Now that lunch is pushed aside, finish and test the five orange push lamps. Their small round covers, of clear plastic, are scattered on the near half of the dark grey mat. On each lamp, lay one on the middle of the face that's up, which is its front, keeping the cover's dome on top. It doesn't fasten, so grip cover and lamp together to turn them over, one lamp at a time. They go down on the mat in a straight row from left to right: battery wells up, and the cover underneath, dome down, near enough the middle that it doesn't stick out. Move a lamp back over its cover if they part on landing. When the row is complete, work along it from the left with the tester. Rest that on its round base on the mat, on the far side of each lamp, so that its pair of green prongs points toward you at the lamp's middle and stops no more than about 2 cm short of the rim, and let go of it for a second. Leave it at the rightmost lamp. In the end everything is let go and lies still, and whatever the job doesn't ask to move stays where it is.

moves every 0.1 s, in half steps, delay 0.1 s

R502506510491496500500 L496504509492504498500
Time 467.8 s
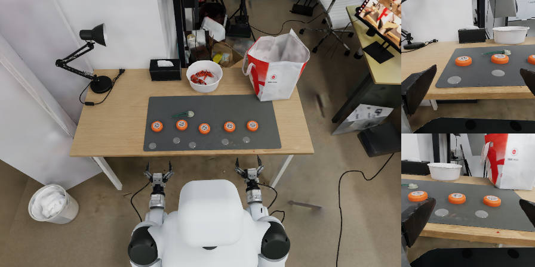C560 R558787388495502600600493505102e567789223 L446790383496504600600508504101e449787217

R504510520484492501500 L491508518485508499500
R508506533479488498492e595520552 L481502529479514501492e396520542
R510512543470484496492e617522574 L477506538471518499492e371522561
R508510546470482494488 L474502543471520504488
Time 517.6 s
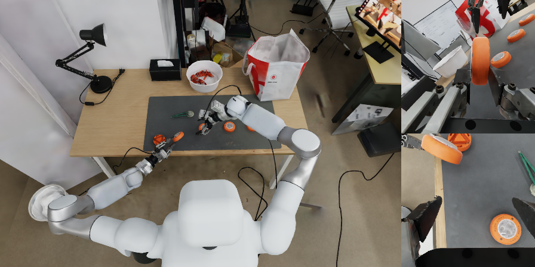C560 R495786428437577511516499599088e601709354 L466789413566500575565549442024e370737299

R545518527499518502500 L501504498457500452500
R547530530497520501500 L503502499449502441500
R543530526498518499500 L504502497459502453500e501518489
R535538524500514500500 L503502499459502453500e499522484
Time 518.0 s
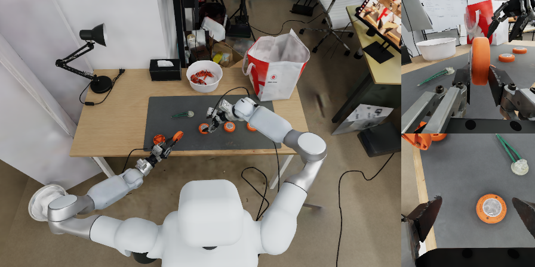C560 R503790434439577518528499596088e606711352 L466789413566500575575507434024e370737298

R531552522499514502500 L498504499448500443500
R530554517497512501500e502514501 L500504500457500452500
R526548515498510499500e500510500 L501502498452500445500
R522542518500510500500 L504504497435502428500
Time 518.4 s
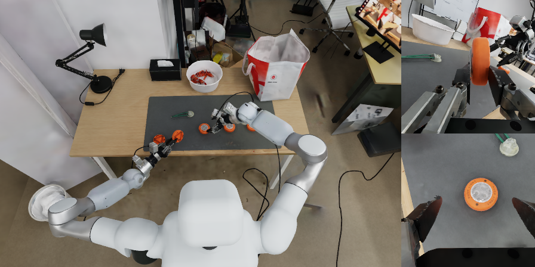C560 R511799439441577524537499593088e607715351 L465789413566499575565449443024e370740296

R512526508 L504502496431502423500
R504512500 L504500497431502423500e500518482
L504500496432502421500e500520482
L502500496432500421500
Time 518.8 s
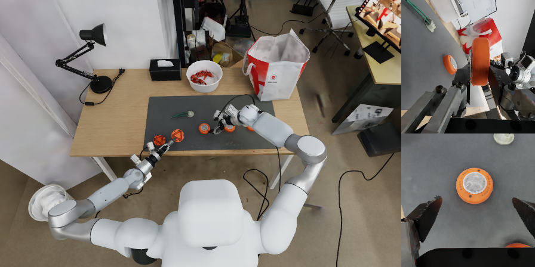C560 R512803440441577525539500592088e608716351 L466789413566500575526406477024e370742294

Re494488504 L493520505452498467500
Re494486504 L486536515471498510500
L478534522476496522500
L483530521477498520500
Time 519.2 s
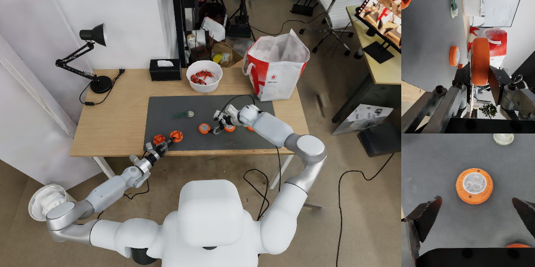C560 R512803440441577526540500592088e607715351 L463796416564517575511401513024e370741293

L483534521477498520500e500504500
L479538523476496522500e504512504
L488540516482498513500
L495536511492500507500
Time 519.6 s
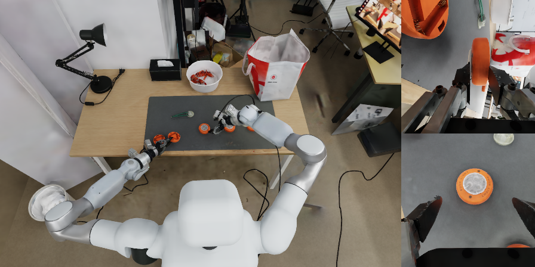C560 R512803440441577526540500592088e607715351 L459803419559535572523406527024e370741293

L496532504
L497530501
Re495488502 L500528500
Re495488502 L501528498e505524498
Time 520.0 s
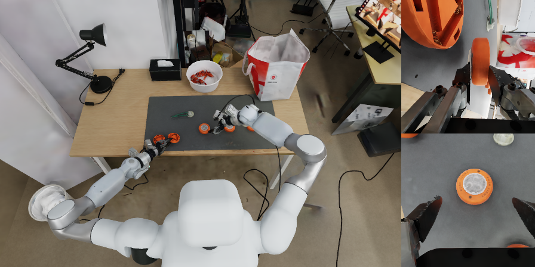C560 R512803440441576526540500592088e607715351 L458809420559538572525408529024e371743295

L501522498e504524496
L501520498
L503518499
L503518499498500499514
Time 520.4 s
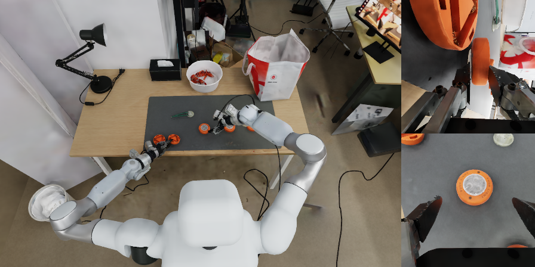C560 R512803440441576526539500592088e606714351 L458811420558538572525408529023e371746294

L501520498498500499509
L501516498497500501506
L501510498e504512497
L503508499e502512496
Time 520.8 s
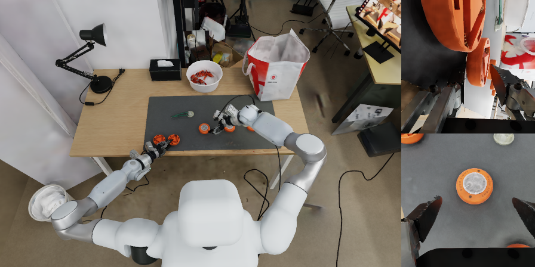C560 R512803440441577526540500592088e606713351 L458813420558538572525408529032e372747295

L504508497
L502508496
L502508496
L502506496
L502506496
L502506496
L501506498
R488514505 L496506491
R478528509 L489504481
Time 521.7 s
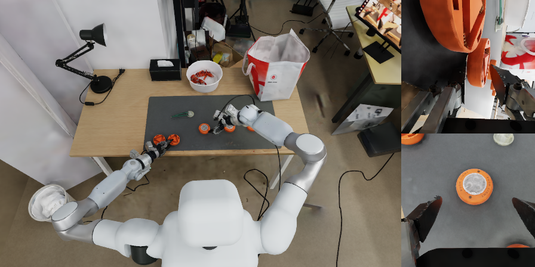C560 R512803441441576526540499592088e605714352 L458813420558538572525408530032e372747294

R471540508 L480504472
R473538509 L477502471
R474536512 L469498464
R474536512 L464492455
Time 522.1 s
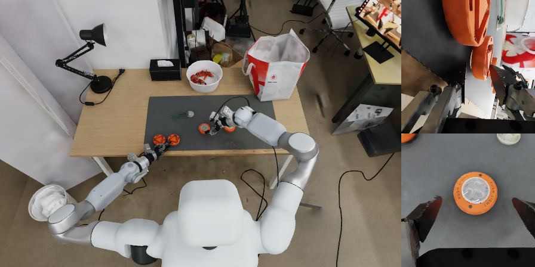C560 R506810442441576526539500592088e601717355 L455813416559539571525408530031e370745291

R479532510 L476492472e492484467
R483526507 L494494490e499502484
R491514504500500500469 L502492501
R497506501500500500469 L502492501
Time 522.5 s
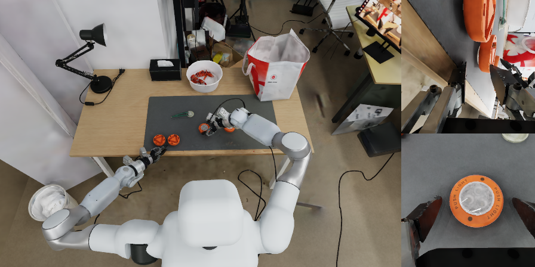C560 R502815444441577526539500592084e596721358 L451813411558540571525408531031e369742286

R500500500500500500477 L504492502
R501500498500500500491 L504492502
R501502498500500500491 L501494503
R503502499500500500491
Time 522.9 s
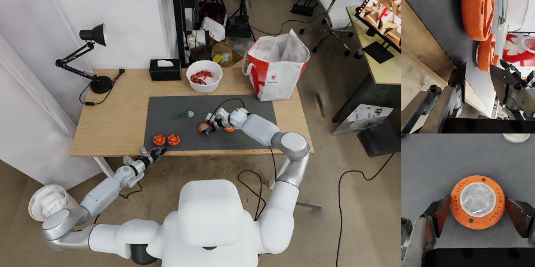C560 R502815444441577526539500592067e596721358 L451813411558539571525408530031e369742285

R500478496500498500490 L496472498507500495500
R499458488500496500490 L494448495512500490500
R491428473500488500490 L507424486519502485500
R486416457500480500490 L527410482526504479500
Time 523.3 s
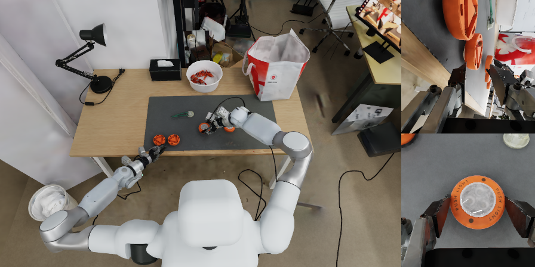C560 R502810442440577524537500593067e597718357 L451805410560532573520405524031e368740284

R482434451502476501490e521474486 L553440479520506483510
R484460447501476498490e517488488 L564474483512506488510
R485474441500478500490 L576484482510506489507
R486480464500486500490 L546494487505504494500e508532502
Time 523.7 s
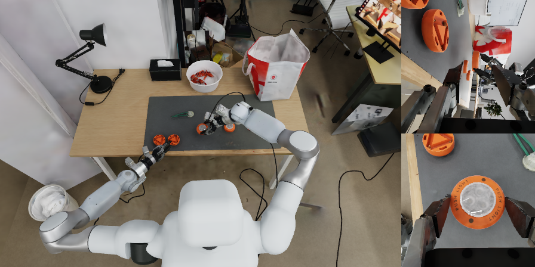C560 R499799432438577514521500598067e601713355 L461794407565515574510401511040e368741283

R489482468500486500490 L544492488506504492508e509536500
R488482461500482500490 L546490492508504493507
R487482458500482500490 L553490488506506492505
R492486467500486500490 L542490492506504492500
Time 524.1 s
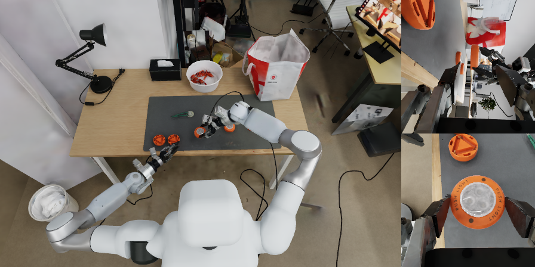C560 R496795424436577506510500600067e601711354 L471792405569508572506400506047e370748284

R494490477500490500490 L530496493504502496500
R495492482500492500490 L526498493504502497505
R497494483501494498490 L521496495504502497505
R499494484501494498490 L521496495502502496500
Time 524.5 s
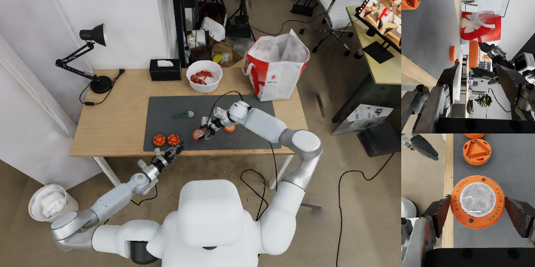C560 R494793419436577502503500600067e601709354 L477791404570504571503400502050e372751286

R498494486500494500490 L515498496502502496500
R499496488 L515498496
R499496488500496500490 L515500496502502496500
R499494488501494498490 L515500496e507518499
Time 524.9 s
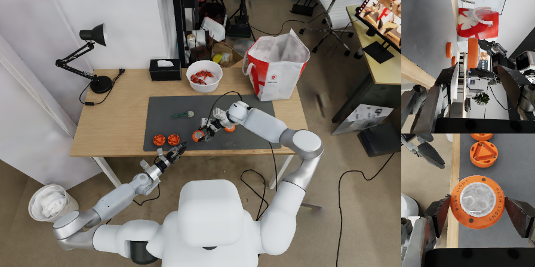C560 R494792416436577500500500600067e602708353 L481790403571501570501400501052e372754287

R499496493 L510502498
R497498496e503506499
Re503508499
hold
